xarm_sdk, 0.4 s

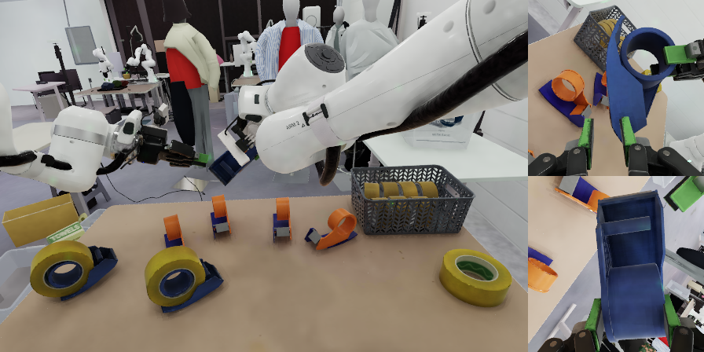R 602 10 304, 63 43 -65, 30 64 71, 51. L 618 142 266, 15 -92 -35, -69 -35 63, 23. Camera -93 -56 569, 89 5 -45, 2 -100 -7
right.set_servo_cartesian([601.7, 10.4, 303.5, 132.7, 15.6, 138.3])
right.set_gripper_position(530)
left.set_servo_cartesian([617.8, 142.0, 265.6, 119.0, -44.0, -11.7])
left.set_gripper_position(242)

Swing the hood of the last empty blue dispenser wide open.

right.set_servo_cartesian([601.8, 10.6, 303.5, 132.8, 15.6, 138.3])
right.set_gripper_position(112)
left.set_servo_cartesian([618.4, 95.2, 249.1, 119.8, -39.3, -6.5])
left.set_gripper_position(214)
